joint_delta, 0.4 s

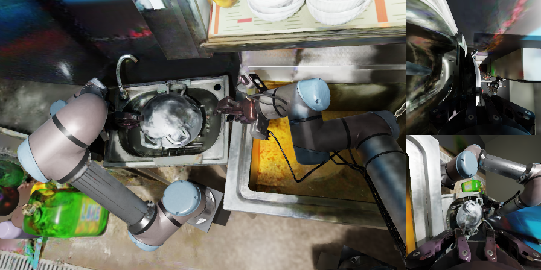R joints 121 -90 112 -137 -40 31, 275 256 240, -17 79 -59, -12 57 81, 49. L joints 156 -55 96 -38 -139 272, 209 605 83, 40 -92 2, 0 3 100, 11. Camera 0 1 1023, 23 33 -91, 41 -89 -22

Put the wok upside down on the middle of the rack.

R500500500500500500501 L498462536384497415489
